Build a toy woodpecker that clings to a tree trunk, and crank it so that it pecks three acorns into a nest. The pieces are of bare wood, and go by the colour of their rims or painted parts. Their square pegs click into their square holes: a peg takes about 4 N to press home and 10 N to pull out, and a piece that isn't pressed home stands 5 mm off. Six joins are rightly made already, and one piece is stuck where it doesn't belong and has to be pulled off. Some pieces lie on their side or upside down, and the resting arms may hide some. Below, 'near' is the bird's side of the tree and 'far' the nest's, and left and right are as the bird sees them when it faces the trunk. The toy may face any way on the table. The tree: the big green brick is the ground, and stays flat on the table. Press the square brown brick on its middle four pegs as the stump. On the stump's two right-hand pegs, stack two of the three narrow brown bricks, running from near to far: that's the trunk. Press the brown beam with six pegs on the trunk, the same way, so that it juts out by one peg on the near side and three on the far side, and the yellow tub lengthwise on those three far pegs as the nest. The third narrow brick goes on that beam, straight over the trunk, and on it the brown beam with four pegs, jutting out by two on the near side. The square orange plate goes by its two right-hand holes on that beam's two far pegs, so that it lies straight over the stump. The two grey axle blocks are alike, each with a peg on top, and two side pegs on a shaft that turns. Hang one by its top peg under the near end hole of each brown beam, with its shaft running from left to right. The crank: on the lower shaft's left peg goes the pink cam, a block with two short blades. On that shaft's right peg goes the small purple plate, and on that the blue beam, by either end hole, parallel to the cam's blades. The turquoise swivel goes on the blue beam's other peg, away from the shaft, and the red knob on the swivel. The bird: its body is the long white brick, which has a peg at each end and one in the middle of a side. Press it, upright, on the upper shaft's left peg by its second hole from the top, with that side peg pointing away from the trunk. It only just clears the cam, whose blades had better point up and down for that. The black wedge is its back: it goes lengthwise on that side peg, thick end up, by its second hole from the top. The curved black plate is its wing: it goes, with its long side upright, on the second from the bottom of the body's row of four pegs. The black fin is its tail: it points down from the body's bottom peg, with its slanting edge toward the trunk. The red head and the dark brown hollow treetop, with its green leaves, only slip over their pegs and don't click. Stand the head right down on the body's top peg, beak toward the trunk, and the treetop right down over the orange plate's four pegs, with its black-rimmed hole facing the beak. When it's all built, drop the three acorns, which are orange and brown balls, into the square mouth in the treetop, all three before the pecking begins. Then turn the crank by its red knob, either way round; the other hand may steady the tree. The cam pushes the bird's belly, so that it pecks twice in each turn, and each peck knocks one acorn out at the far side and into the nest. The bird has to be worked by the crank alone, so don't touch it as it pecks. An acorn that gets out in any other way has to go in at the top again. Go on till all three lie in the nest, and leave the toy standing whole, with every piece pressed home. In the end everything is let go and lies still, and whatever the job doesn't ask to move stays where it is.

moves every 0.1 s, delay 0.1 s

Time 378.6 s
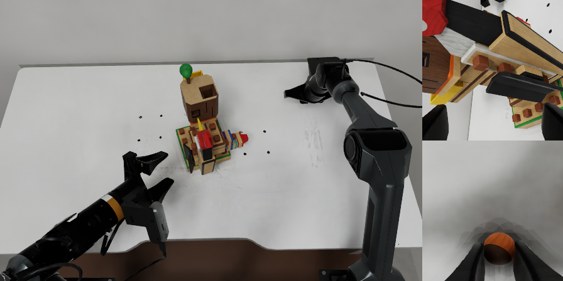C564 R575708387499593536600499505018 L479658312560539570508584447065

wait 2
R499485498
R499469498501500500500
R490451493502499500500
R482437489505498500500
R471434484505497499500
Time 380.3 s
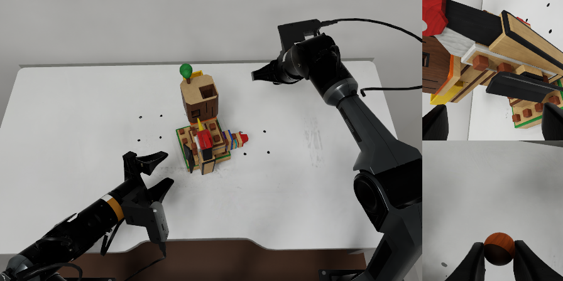C564 R542654371492584554598496521018 L479658312560539570508584447065

R455454471506494502500
R454455471507493503500
R454457471507493503500
R459463473506493503500
R464469475504494503500
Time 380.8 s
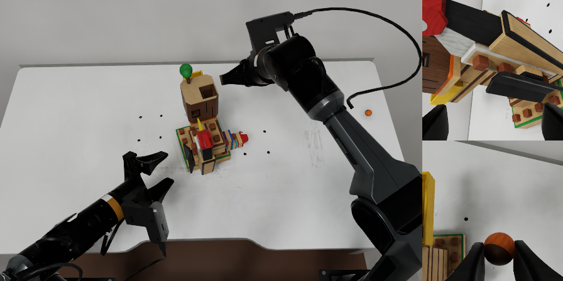C564 R522638360483578560595498531018 L479658312560539570508584447065

R475478481503496502500
R477481483502496502500
R476482483502496502500
R483486487502497501500
R481492486501497500500
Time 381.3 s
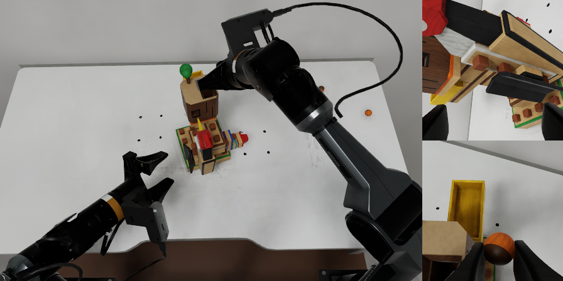C564 R510629353475574563593500538018 L479658312560539570508584447065

R482496487500497500500
R485497490
R486504491498498499500
R489509493497499498500
R492512494497499497500
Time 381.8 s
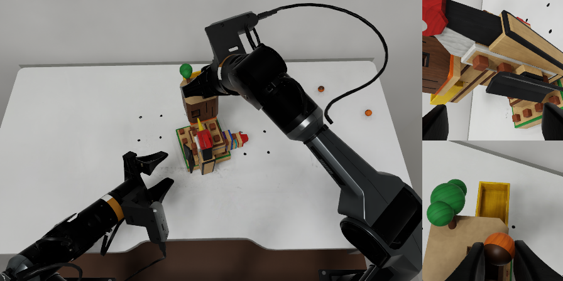C564 R503627349472573562591500541018 L479658312560539570508584447065

R494510496498499497500
R497509497
R499511498
R500513499
R499512499
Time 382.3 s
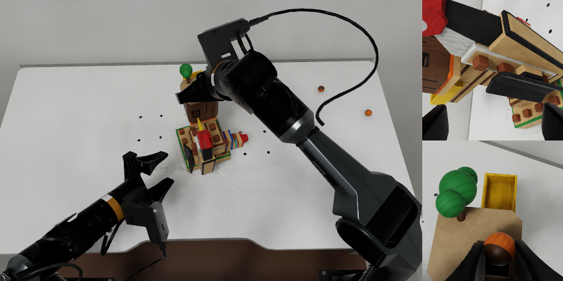C564 R501631347473575561591499542018 L479658312560539570508584447065

R499508500
R499503499
hold
R500497499
R500497499
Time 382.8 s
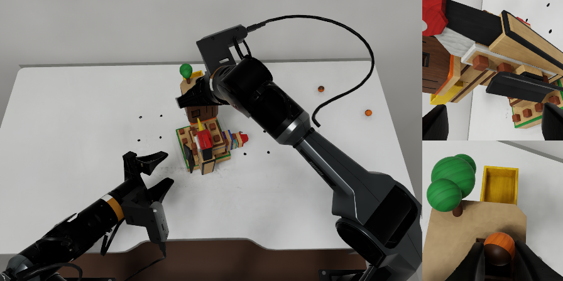C564 R501634348473575560591498542018 L479658312560539570508584447065

R500497498
R500498499
hold
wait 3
R500500500499500500515
R500500500499500500515
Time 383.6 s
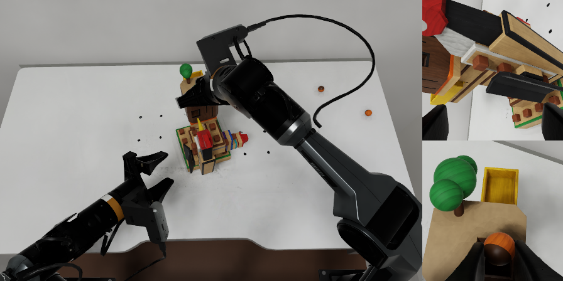C564 R501634347473575560591498542021 L479658312560539570508584447065

R500500500499500500509
hold
hold
hold
R510488498500501500500
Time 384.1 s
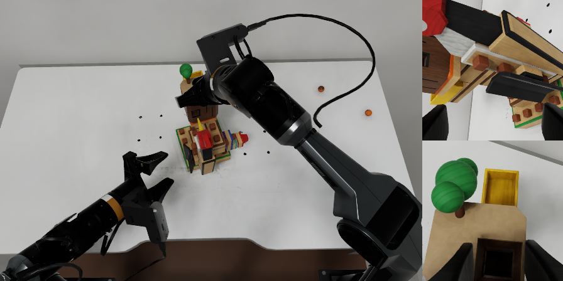C564 R500633347473575561591499542032 L479658312560539570508584447065

R519476496502501501500
R531480502501502500500
R540488509501504499500
R545500514499505498500
R544512516497504496505
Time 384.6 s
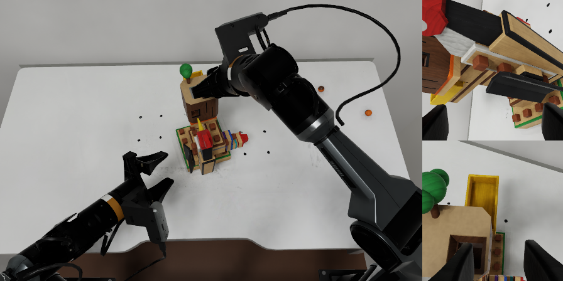C564 R510627349474574562592499539032 L479658312560539570508584447065

R542517516497504496505
R539517517497503496500
R526511512
R525511512499501498500
R528514514499502498500
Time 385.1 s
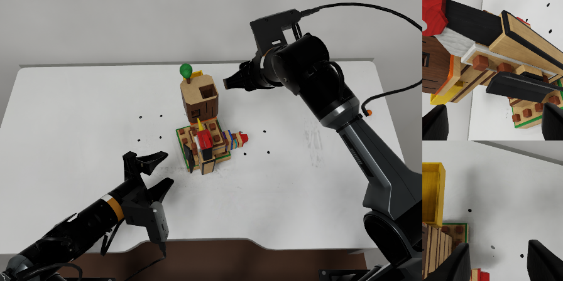C564 R525633354482578559594496533037 L479658312560539570508584447065

R533518516498502498500
R525513512
R525515513499501498506
R527518515498502498506
R532523517497502498500
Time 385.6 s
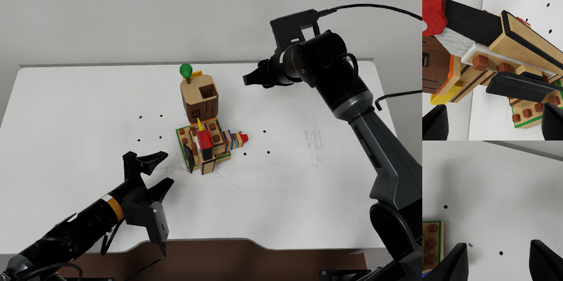C564 R536638360486581558595495530041 L479658312560539570508584447065

R524519514497502498500
R523523514497501498500
R525525515497501499500
R530529517496501499500
R523524514497501499500
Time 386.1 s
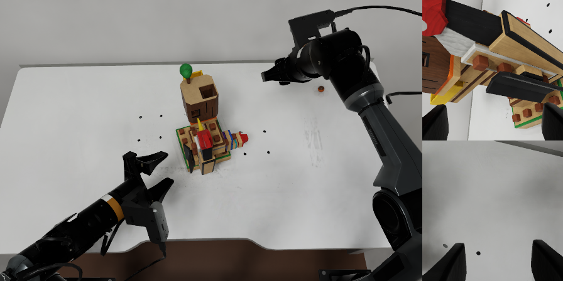C564 R548645365489583555596494527042 L479658312560539570508584447065

R523525514497501499505
R525526515497501499505
R529530517497501499500
R523524513
R522525513498501499500
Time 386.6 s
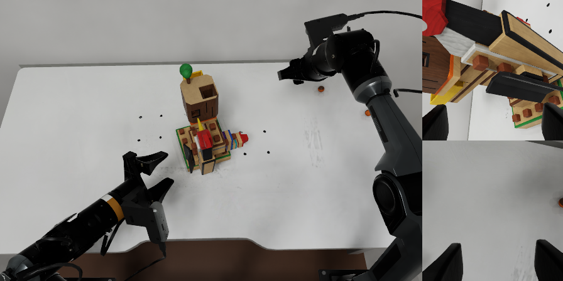C564 R558653371492585551597495525046 L479658312560539570508584447065

R524527514497501500500
R527532517497501500500
R522525513
R522522515499501500500
R523522517
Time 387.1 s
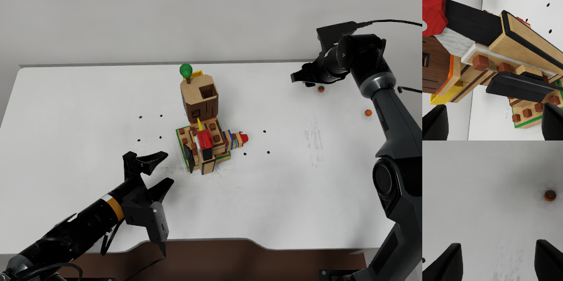C564 R568664375493588547597495523046 L479658312560539570508584447065

R526527520499500501500
R521521515
R521522515
R522524516500501500500
R525528519
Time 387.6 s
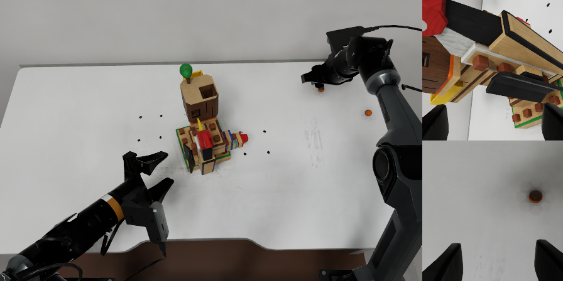C564 R577673380493589545598497522046 L479658312560539570508584447065

R527532520
R527533520500501500500
R520525516
R516522514
R514520513
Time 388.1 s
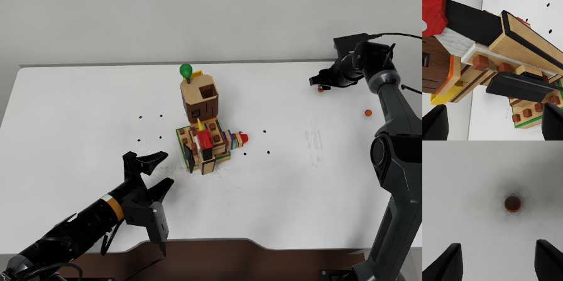C564 R586685386493590543598498521046 L479658312560539570508584447065

R512517512501500501500
R510517511
R508515509
R505514508
R504511507
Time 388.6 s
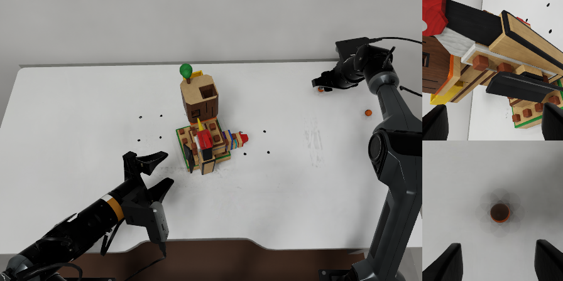C564 R589692390492590542598499520046 L479658312560539570508584447065

R503509507
R503508507
R503509507
R502509507
R502508506
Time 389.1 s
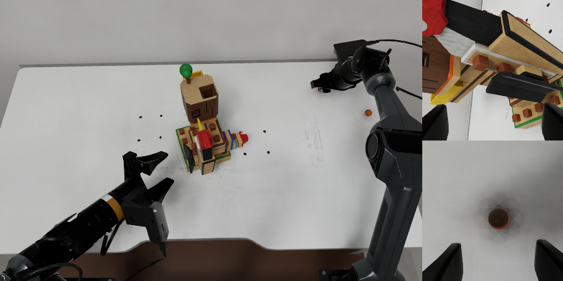C564 R589695391492590542598499521046 L479658312560539570508584447065

R502505505
R502502504
R502501504
R502500503
R502501503
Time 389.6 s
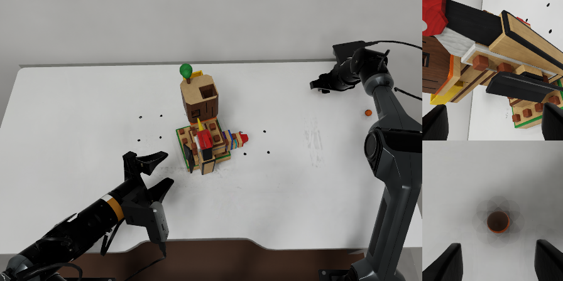C564 R589697392492590542598499521046 L479658312560539570508584447065

R502501502
R502501501
hold
hold
hold
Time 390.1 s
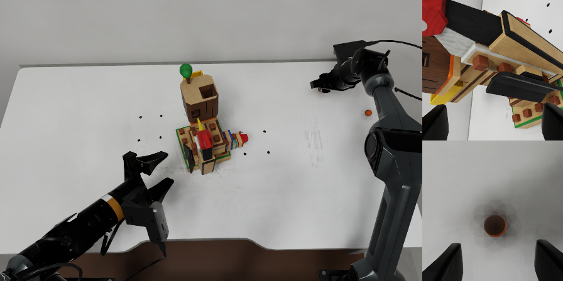C564 R590697392492590543598498521046 L479658312560539570508584447065

hold
R498508504
R497515507
R497514507
R497513506
R497510506
R497509507
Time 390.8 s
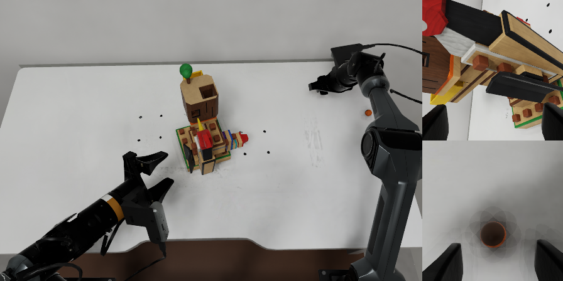C564 R590702394492590543598499520046 L479658312560539570508584447065

R497506505
R497505504
R496505504
R496506505
R496507504
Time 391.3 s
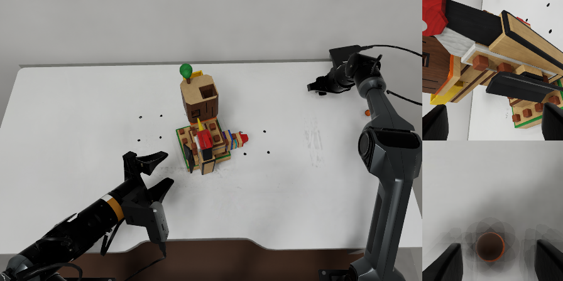C564 R590705396493590543598498520046 L479658312560539570508584447065

R496506504
R496503503500499500467
R495500502500499500467
R496499501500500500480
R495499500
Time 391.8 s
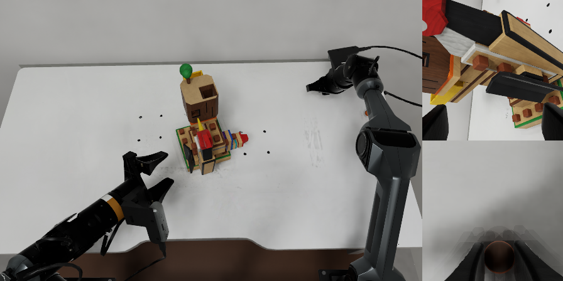C564 R590707397493590543598498520018 L479658312560539570508584447065

R495499499
R496499499
R497499499500500500506
hold
hold
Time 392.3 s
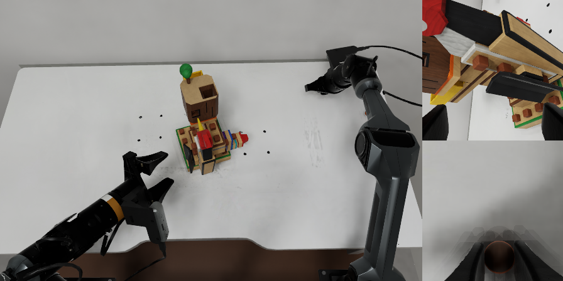C564 R589707397492590543598498521018 L479658312560539570508584447065

hold
hold
hold
R499484499
R498469498
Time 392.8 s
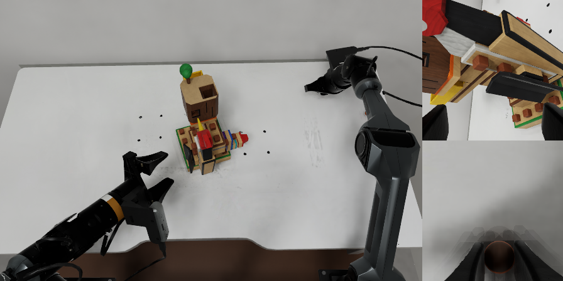C564 R589707397492590543598499520018 L479658312560539570508584447065

R488453492501500500500
R478442487
R468440481502499499500
R462445476501498499500
R460452473500498499500
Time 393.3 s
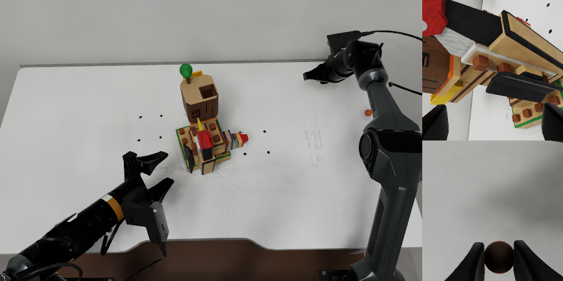C564 R582687394492588547598498520018 L479658312560539570508584447065

R460455472500498499500
R460456471500498499500
R459456471501498499500
R458457471502498499500
R457458470502498499500
